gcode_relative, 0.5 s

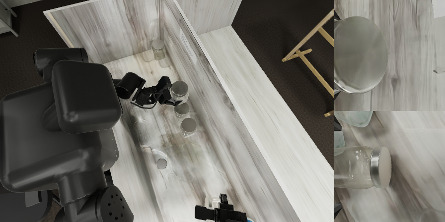R 380 -441 125, 12 -7 -99, 46 89 -1, 98. L 401 155 201, 87 0 -49, 1 -100 1, 87. Camera 196 -210 1009, 13 34 -93, 93 -36 0

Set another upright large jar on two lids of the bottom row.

T1 G91 G1 X0.0 Y0.0 Z0.0 A0.0 B0.0 C0.0 S97.9
T2 G91 G1 X0.3 Y0.2 Z-10.3 A0.0 B0.0 C0.0 S46.3
